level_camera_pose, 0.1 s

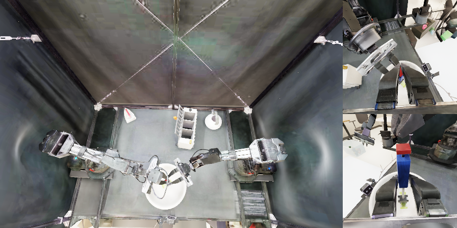R -3 918 52, -84 26 -48, -49 2 87, 22. L -8 827 47, 80 55 -24, -29 0 -96, 0. Camera 1135, 1 90 44, 100 -1 0
R499730263416526452451502587022 L498707262580555476471500404000

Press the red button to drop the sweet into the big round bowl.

R500729263416526452450501587000 L498712262579557477472501404000
